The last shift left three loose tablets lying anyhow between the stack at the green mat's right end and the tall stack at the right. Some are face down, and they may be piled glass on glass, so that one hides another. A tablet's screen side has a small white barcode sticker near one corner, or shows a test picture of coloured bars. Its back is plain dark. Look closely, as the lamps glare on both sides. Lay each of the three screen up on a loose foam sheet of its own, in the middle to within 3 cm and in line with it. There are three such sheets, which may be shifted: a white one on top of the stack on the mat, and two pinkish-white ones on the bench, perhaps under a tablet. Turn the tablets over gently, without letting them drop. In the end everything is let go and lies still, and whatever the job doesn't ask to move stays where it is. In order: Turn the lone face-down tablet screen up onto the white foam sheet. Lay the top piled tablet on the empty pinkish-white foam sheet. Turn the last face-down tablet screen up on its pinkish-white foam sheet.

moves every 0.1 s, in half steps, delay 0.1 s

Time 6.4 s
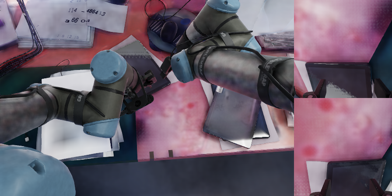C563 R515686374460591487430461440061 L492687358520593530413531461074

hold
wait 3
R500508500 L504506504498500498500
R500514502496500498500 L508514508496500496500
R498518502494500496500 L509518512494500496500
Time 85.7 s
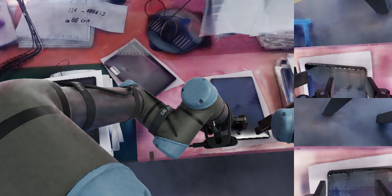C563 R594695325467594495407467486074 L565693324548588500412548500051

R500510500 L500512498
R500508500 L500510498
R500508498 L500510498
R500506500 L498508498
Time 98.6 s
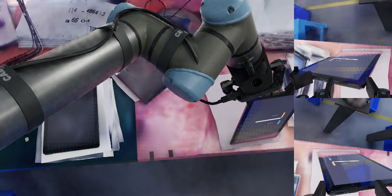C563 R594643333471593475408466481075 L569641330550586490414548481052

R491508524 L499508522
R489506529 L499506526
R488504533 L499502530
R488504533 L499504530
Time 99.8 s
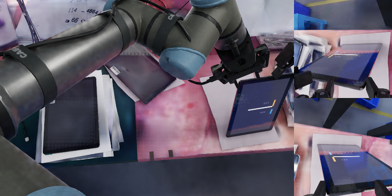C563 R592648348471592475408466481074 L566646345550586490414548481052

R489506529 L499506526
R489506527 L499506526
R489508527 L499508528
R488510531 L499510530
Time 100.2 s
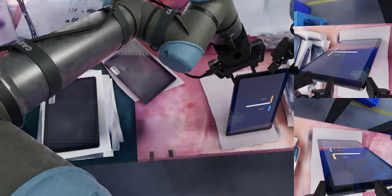C563 R591649353472592475408466481074 L565648350550586490414548481052

R488512531 L499510528
R489510527 L499508524
R489510527 L499508524502500498500
R489512527502500502500 L499510526
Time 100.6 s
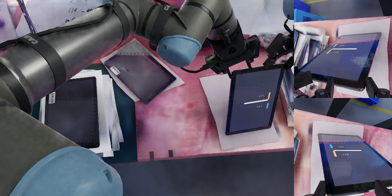C563 R590652358471592475408466481074 L564650355550586490414548481052

R489514529 L499512528504502500500
R489514529504500502500 L499514528
R489512525 L499510524
R489514525 L499512524504500498500
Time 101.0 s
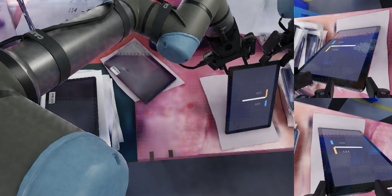C563 R589655363471593476408466480074 L563653360549586491414547482052

R489516523504500502500 L501514522
R489518525 L501518524506500498500
R489518525506500502500 L499518524
R489518525 L499518524504500500500
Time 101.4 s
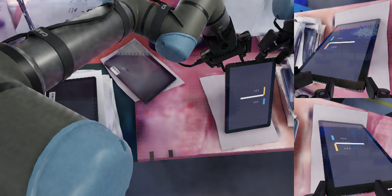C563 R588658367471593478408467480075 L562656364550587493414548483052

R489518527504500502500 L499518524504500500500
R489520525504498502500 L499518524
R489514519 L501512520504502500500
R491516518 L501512518504502500500
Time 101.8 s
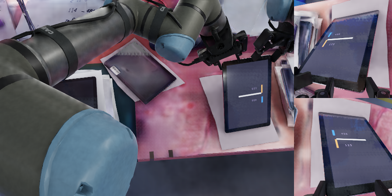C563 R587661372471594481408467479074 L561660368549587495414548484052

R491520518502500502500 L501516516506500500500
R489524521504500502500 L501522518506500498500
R489524519506500502500 L501524518
R489526519 L501524518504502498500
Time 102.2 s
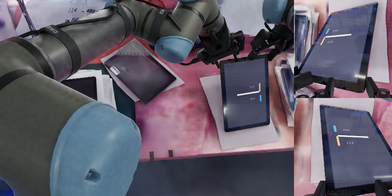C563 R586665375471594483408467478074 L561663372549587498413548486052

R489526519504500504500 L501524518504500500500
R489524519 L501522518506500500500
R489524515506500504500 L501524514
R492528510 L504526510506502498500
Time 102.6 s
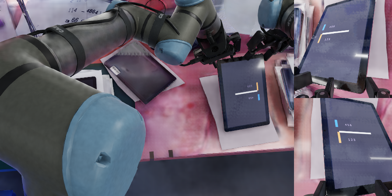C563 R585670379470594485408467477075 L560668375548588500413548487052

R492530508504500502500 L504530508
R492526506 L504524504
R492526504502500502500 L504524500502500500500
R492528500504498502500 L504526496
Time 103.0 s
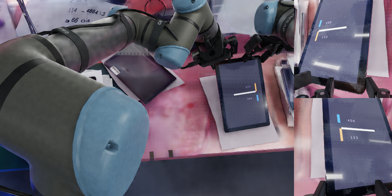C563 R585675381469594487409467477075 L560673377548588502413548488052

R494532498 L504532496504500500500
R494532496504498502500 L506532494
R494534498 L506532494504502500500
R494524496 L506522494
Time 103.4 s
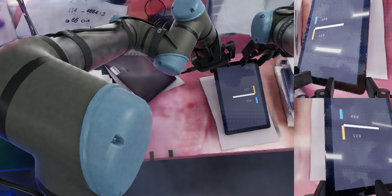C563 R585680380469595489409467475075 L560679377547588504413548489052

R494524496 L508520492
R496524494 L508522490
R496532494 L508530490502500498500
R496530494502500502500 L508528490
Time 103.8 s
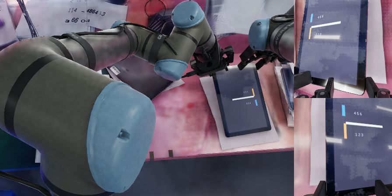C563 R585685380469595490409467475075 L560684377547588504412547489052

R494528494 L508526490
R494524496 L508522490
R494522496 L506520492
R494520496 L506518492
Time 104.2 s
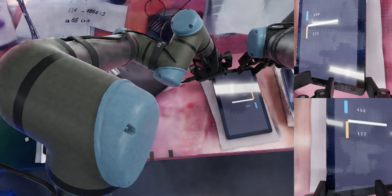C563 R585690379469595491409468475075 L560689376547588505413547489052

R494518496 L506516492
R496516496 L508514494
R496514498 L508510494
R496512498 L506508494
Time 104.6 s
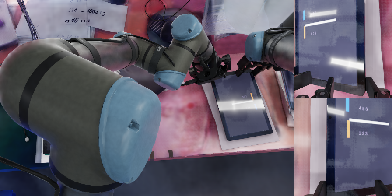C563 R585693379469595491409468475075 L560692375547588505413547489052

R494512498 L506508496
R494510498 L506510496
R494510498 L506510496
R494510500 L506506496
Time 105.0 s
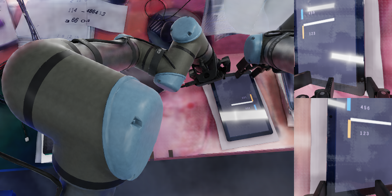C563 R585696378469595491409467475075 L560694375547588505413547489052

R494510500 L506504496
R494508500 L506504496
R494506500 L506504496
R494506500 L506504496
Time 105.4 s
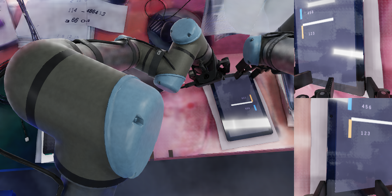C563 R585697378469595491409467475075 L560695375547588505413547489052

R494506500 L506504496
R494504498 L506502496
R494504498 L506502496
R494504498 L506502496
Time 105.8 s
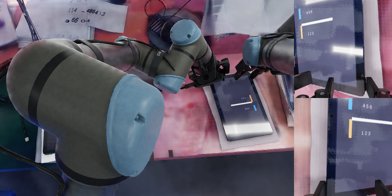C563 R585698378469595491409467475075 L560696375547588505413547489052

R494506500 L506504496
R494506500 L506504496
R494506500 L506504496
R494506500 L506502496
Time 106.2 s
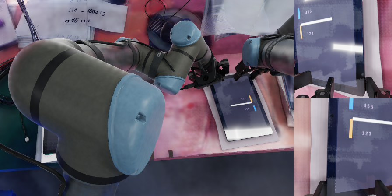C563 R585699378469595491409467475075 L560698375547588505413547489052

R494506500 L506502496
R494504500 L506500496
R494500500 L506500496
R494500500 L506498496
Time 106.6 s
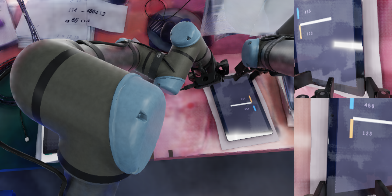C563 R585700378469595491409467475074 L560698375547588505413547489052

R494500500 L506498496
R494500500 L506496496
R494498500 L506496496
R494498500 L506496496
R494498500 L506498496
R494498500 L506496496
R500498500 L500496494
R504498500 L496496494
R508498500 L494496494
R510498502 L492494500
R508486502 L494484500
R504476502 L494474500
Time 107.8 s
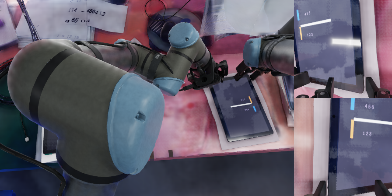C563 R586700378468594491409467475074 L559698375548588505413548490051

R506456500 L486456495
R510444500 L476444493
R514434499502500500514 L465436488502500500537
R514434497502500500514 L459436488502500500537
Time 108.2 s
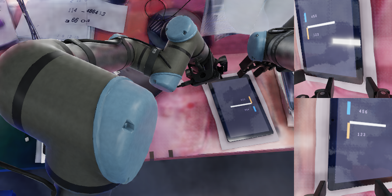C563 R588693378468594490409467475074 L556690374548588505413548490051

R512436493500500500514 L451436486502500500536
R512436493 L447436485500500500524
R512436491 L443436483500500500511
R514434491 L441438483
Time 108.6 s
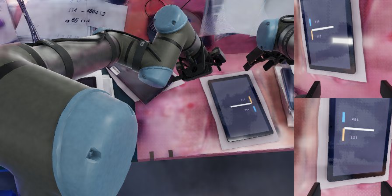C563 R590682377468594490409467475088 L548679372548588506413548490088

R515434489 L435438481
R515434489 L431438479
R515436487 L427436478
R515436487 L427436478
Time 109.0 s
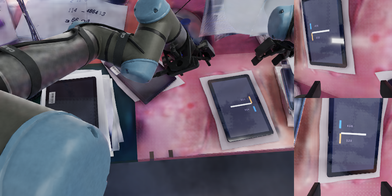C563 R592670375468594490409467475088 L536668368548588506413548490088

R515436485 L423436476
R513434485 L421438476
R513434483 L417438474
R513434483 L415438476
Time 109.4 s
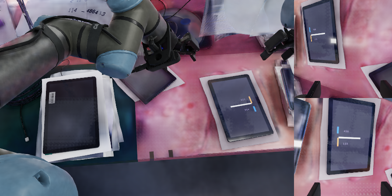C563 R594659372468594490409467475088 L522657365548588506413548490088

R511458489 L445460481
R506480496 L476482491
hold
hold
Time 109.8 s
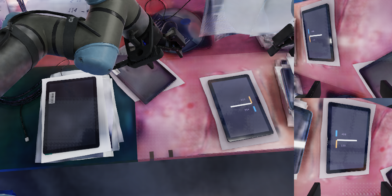C563 R595653370468594490409467475088 L513650362548588506413548490088

hold
hold
hold
hold
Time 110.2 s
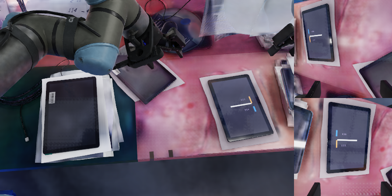C563 R596652370468594490409467475088 L513650362548588506413548490088

hold
hold
hold
hold
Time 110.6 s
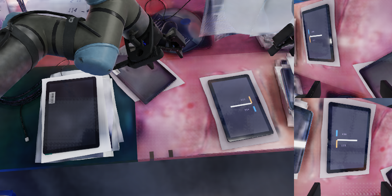C563 R596652370468594490409467475088 L513650362548588506413548490088

hold
hold
hold
hold
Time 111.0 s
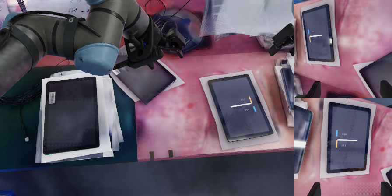C563 R596652370468594490409467475088 L513650362548588506413548490088

done
